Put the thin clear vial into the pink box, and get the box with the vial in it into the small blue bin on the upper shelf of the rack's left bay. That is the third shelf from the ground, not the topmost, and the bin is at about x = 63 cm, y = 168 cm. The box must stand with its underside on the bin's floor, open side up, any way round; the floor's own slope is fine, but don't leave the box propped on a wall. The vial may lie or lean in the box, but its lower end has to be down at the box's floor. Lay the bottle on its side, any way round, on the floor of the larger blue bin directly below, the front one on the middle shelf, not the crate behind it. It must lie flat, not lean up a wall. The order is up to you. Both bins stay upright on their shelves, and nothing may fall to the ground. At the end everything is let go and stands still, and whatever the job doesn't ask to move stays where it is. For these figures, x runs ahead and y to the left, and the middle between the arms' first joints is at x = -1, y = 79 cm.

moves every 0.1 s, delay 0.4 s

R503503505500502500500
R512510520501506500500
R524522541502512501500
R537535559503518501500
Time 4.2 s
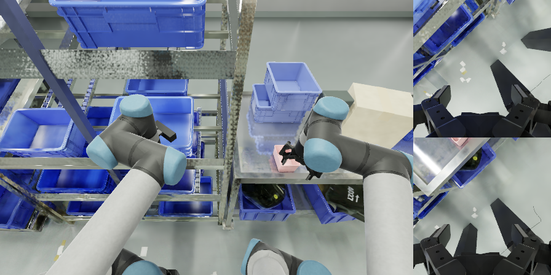C549 R579659348501600499573499432085 L455659350501600499575499434085

R547549569503523502500
R554561572503527502500
R558571569503528502500
R557576561503528502500
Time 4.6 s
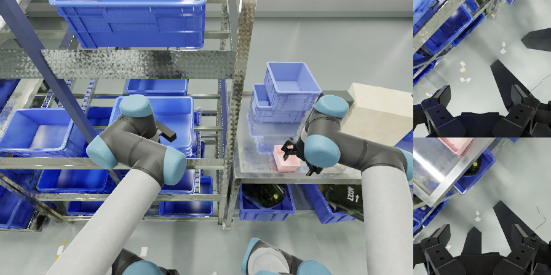C549 R587665360500600502564501423085 L455659350501600499575499434085

R552576550503525502500
R544570539503522503500
R534557527502517502500
R521538515501512502500
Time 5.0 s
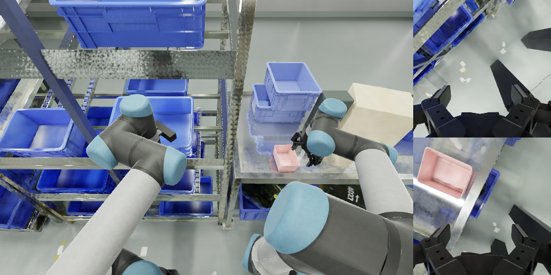C549 R607689385500600506535506406085 L455659350501600499575499434085

R509517505500505501500
R503505500
hold
hold
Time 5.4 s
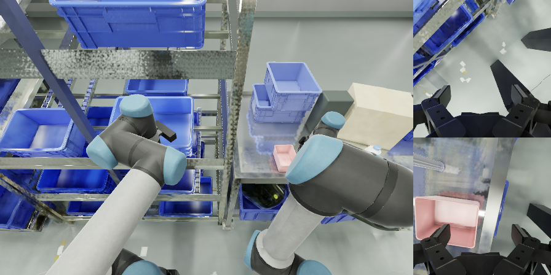C549 R620710397499600509512509401085 L455659350501600499575499434085

hold
hold
R497506500500502500460
R493511500500503500460
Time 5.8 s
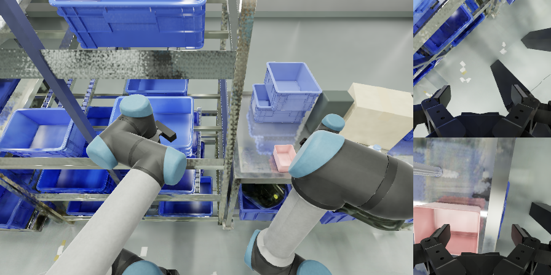C549 R621711397499600509511509401085 L455659350501600499575499434085

R491515499500504500460
R491515498500503500462
R492514498500503500476
R492514499499502500487
R493512498499502500500
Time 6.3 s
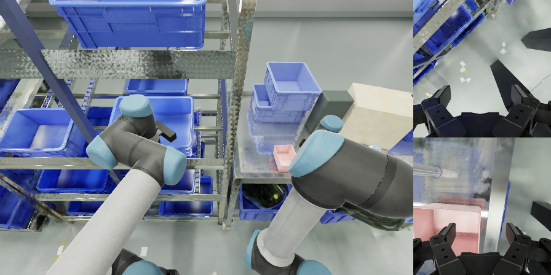C549 R620714397499600510508510401056 L455659350501600499575499434085

R494512498
R496511498
R497511499
R497510499
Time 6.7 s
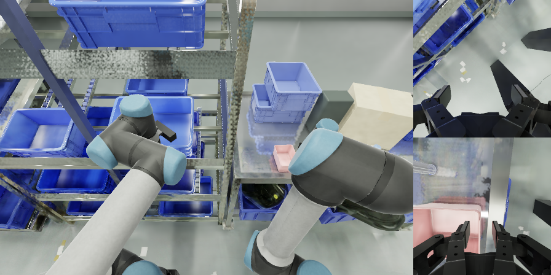C549 R618718397500600510505510401032 L455659350501600499575499434085

R496510499
R496509498
R496508498499501501500
R497507498
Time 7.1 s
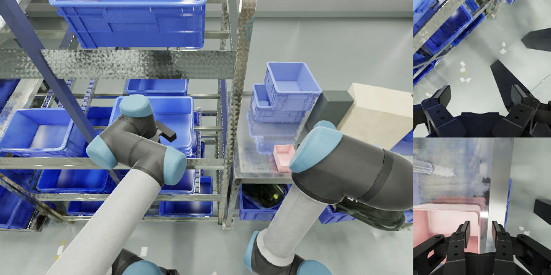C549 R617721398500600510504510401032 L455659350501600499575499434085

R497507499
R498506499
R498506499
R498505499
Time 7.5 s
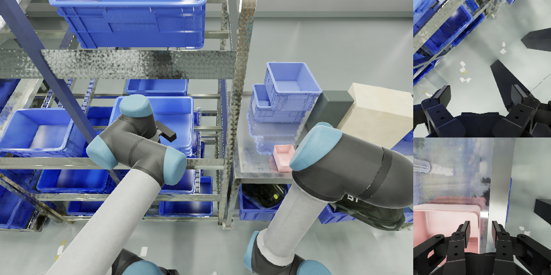C549 R617723398500600509503509400032 L455659350501600499575499434085

R498505498
R498505498
R498505498
R498505499
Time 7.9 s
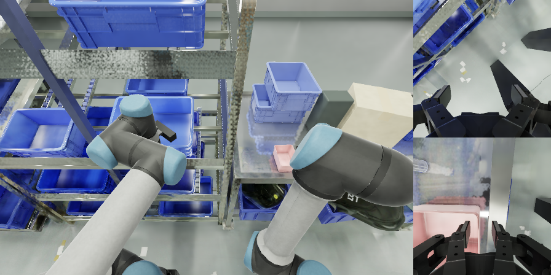C549 R617724398500600509503509400032 L455659350501600499575499434085

R498505499
R498506498
R498505498
R498505498
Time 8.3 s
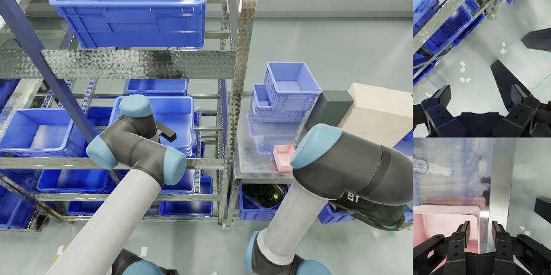C549 R617725398500600509503509401032 L455659350501600499575499434085

R498505499
R498505499
R497504498
R498503498
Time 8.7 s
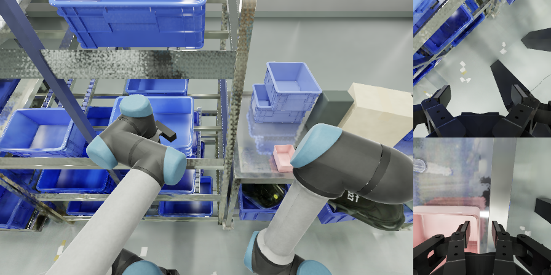C549 R617726398500600509503509400032 L455659350501600499575499434085

R498502498
R498502499
R498502499
R498501499
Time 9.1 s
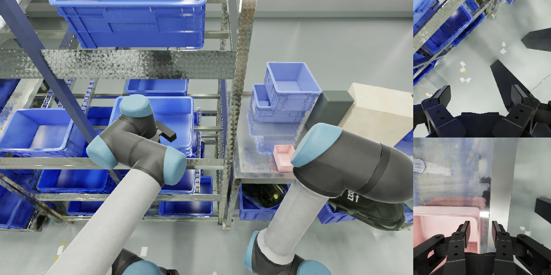C549 R617727398499600509503509400032 L455659350501600499575499434085

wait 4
R500500500500500500468
R500500500500500500468
R500500500500500500469
R500500500500500500483
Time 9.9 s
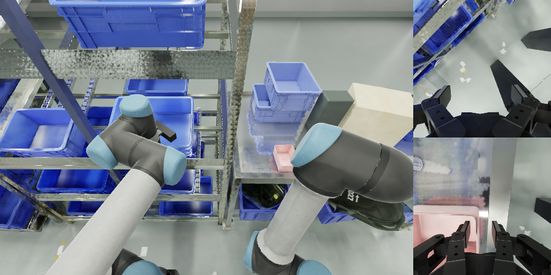C549 R616728398499600509503509400032 L455659350501600499575499434085

hold
hold
hold
hold
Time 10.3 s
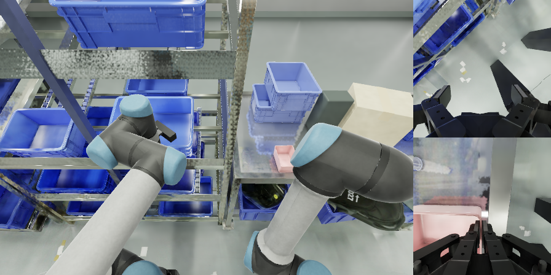C549 R616728398499600509503509400003 L455659350501600499575499434085

R500493500
R500487500
R500487500
R501487501
R501485502
R501486502
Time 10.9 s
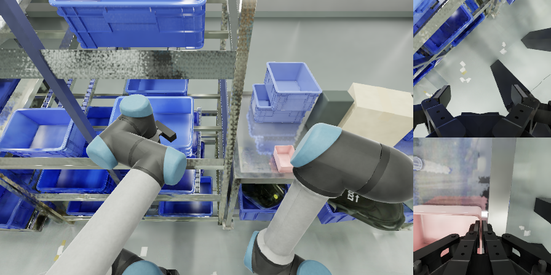C549 R616726397499600509503509400003 L455659350501600499575499434085

R501486502
R502485502
R502486502
R502491502
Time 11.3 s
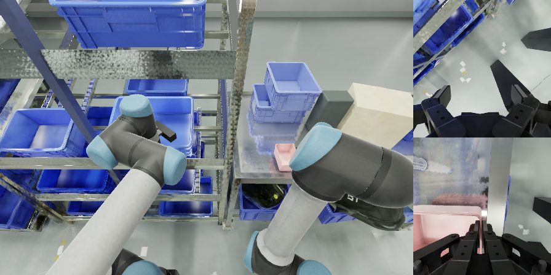C549 R616722397499600508503508400003 L455659350501600499575499434085

R502496502
R502497503
R502497503
R502497502
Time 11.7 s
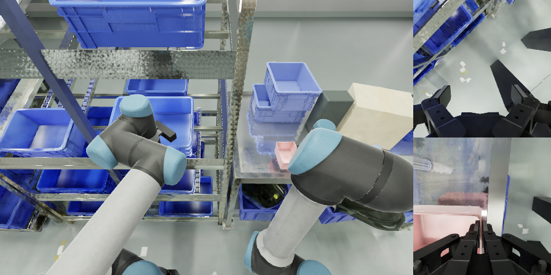C549 R616719397499600508503508400003 L455659350501600499575499434085

R501499501
hold
hold
hold
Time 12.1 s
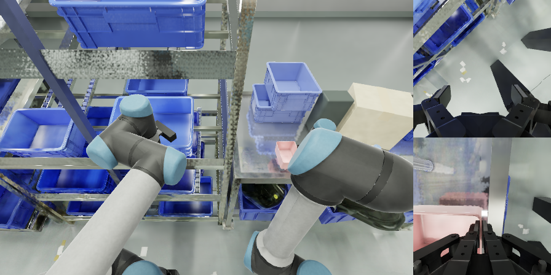C549 R616718397499600509503509400003 L455659350501600499575499434085

hold
R495496498500498500497
R481487490500492500497
R460475478500484500497
R439466463500476501497
R425462450499471501497
R419463438499467501497
R418469430499465501497
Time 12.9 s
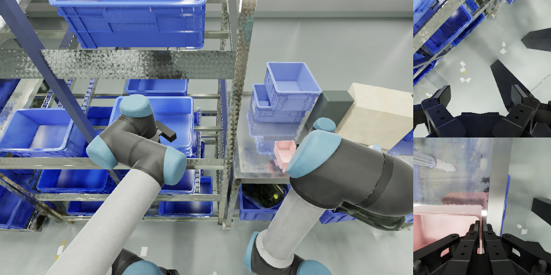C549 R611714395499600509512509401003 L455659350501600499575499434085

R423476426500465502497
R432484427500468502497
R445491433500472502497
R459497446499478501497
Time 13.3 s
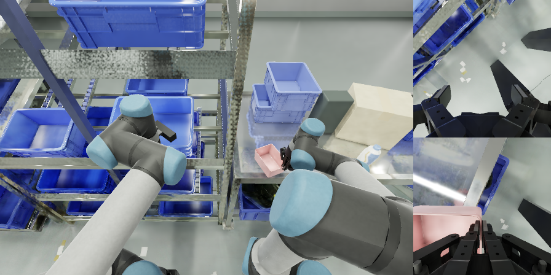C549 R583700375495600507548509413003 L455659350501600499575499434085

R475500465499486501497
R488502483499494500497
R496503494
R498503497
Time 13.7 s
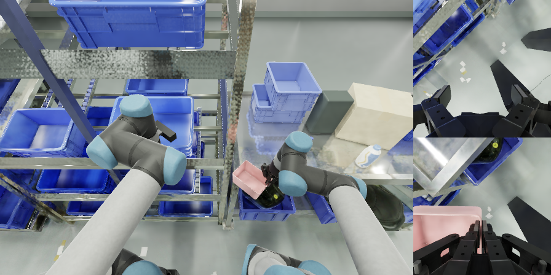C549 R562695352491599504576510436003 L455659350501600499575499434085

R499502498
R499502498
R499502498
R499502498
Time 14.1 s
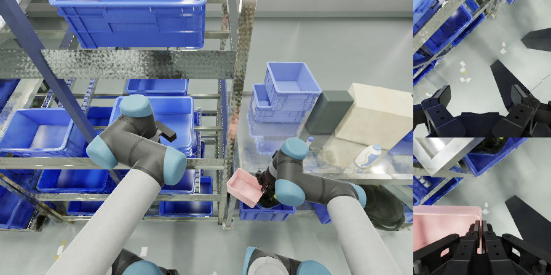C549 R559695348490599503579510440003 L455659350501600499575499434085

hold
hold
hold
hold
L505502503
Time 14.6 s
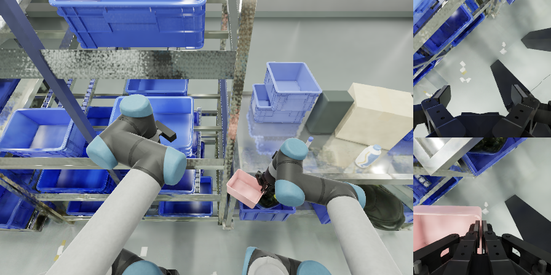C549 R559696347490599503579509440003 L455659350501600499575499434085

L518507512503499499500
L538514522506498498500
L559520530509497496500
L576525530509497494500
L588528526509496491500
L595529517509496490500
L595528507508496489500
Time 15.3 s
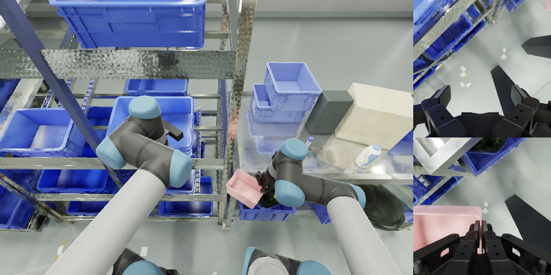C549 R559696347490599503579509440003 L466662357503600505576501435085

L589525498506496488500
L577521491504497489500
L560516488503498491500
L538510490502499494500
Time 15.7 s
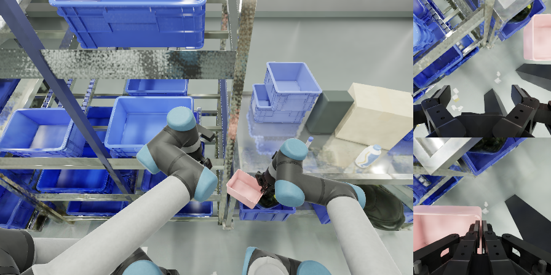C549 R559696347490599503579509440003 L499672363515597517579499439085

L517505496500499497500
L504502499
hold
hold
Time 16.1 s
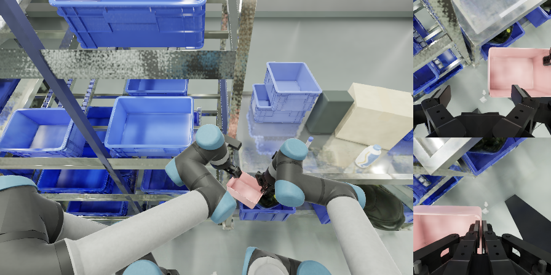C549 R559696347490599503579509440003 L523678360526594521580491441085

hold
hold
L502506502500500500460
L504511503500501500460
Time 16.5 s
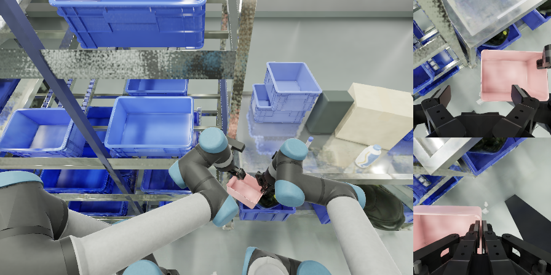C549 R559696347490599503579509440003 L524679359526594521580490441085

L504512503500501500460
L504512503500501500463
L503513503500500500479
L503514503499500500487
L502512503
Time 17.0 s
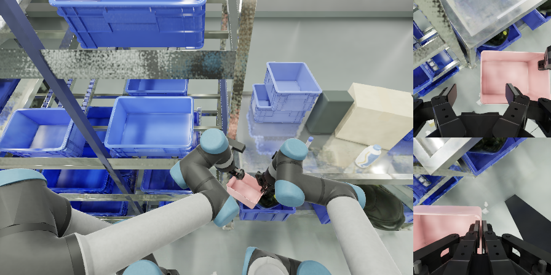C549 R559696347490599503579509440003 L525681360527594521580490441053

L502511503
L502511503
L502510502
L501509502
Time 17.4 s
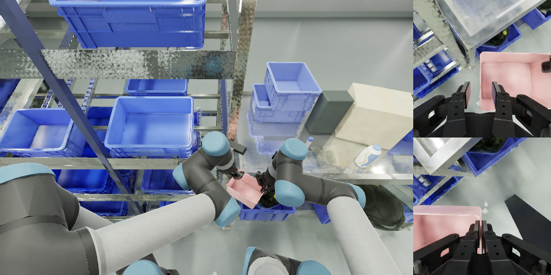C549 R559696347490599503579509440003 L526685361527594520580490441032

L501508501
L501508501
L501507501
L501507501
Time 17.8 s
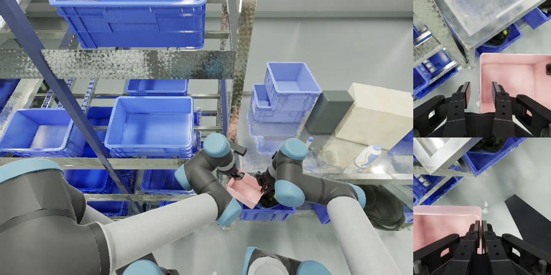C549 R559696347490599503579509440003 L527689362527594520580490441032

L501506501
L500505501
L500505501
L500505500
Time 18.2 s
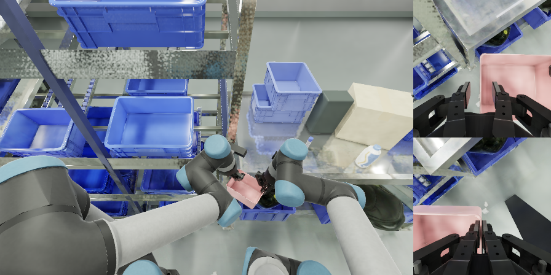C549 R559696347490599503579509440003 L528691362527594520580490441032

L501505500
L500504500
L500504501
L500504501
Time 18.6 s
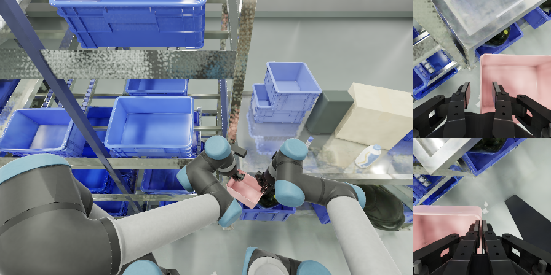C549 R559696347490599503579509440003 L528692363527594520580490441032

L501504501
L501503500
L500503500
L500503500
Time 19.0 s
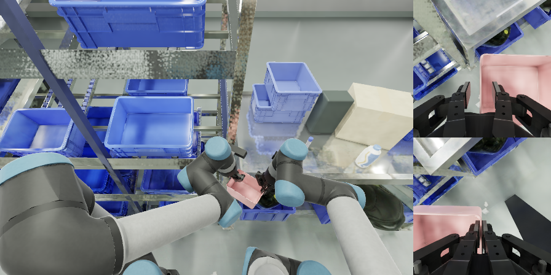C549 R559696347490599503579509440003 L528693363527594520580490441032

L500504500
L500504500
L500504500
L500504500
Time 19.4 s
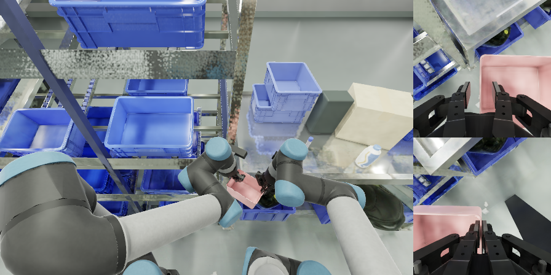C549 R559696347490599503579509440003 L529694363527594520580490441032

L500503500
hold
hold
hold
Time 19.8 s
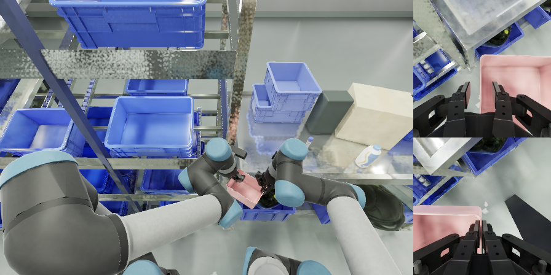C549 R559696347490599503579509440003 L529695363527594520580490441032

L500500500500500501468
L500500500500500501468
L500500500500500500469
L501499501500500500484
